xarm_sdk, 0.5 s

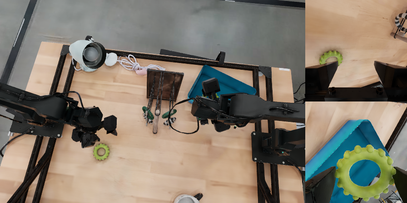R 116 -177 170, 53 9 -84, 75 42 51, 66. L -47 198 86, -19 -50 -84, 29 -85 44, 79. Camera -168 18 910, 32 2 -95, 11 -99 2
right.set_servo_cartesian([116.0, -177.1, 170.1, 148.7, 8.8, 114.3])
right.set_gripper_position(706)
left.set_servo_cartesian([-46.8, 198.2, 86.3, 152.6, 17.9, 9.8])
left.set_gripper_position(837)

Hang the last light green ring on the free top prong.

right.set_servo_cartesian([55.4, -126.5, 206.3, 126.8, 27.0, 136.0])
right.set_gripper_position(269)
left.set_servo_cartesian([-77.1, 237.2, 53.7, 180.0, 29.4, 29.0])
left.set_gripper_position(847)
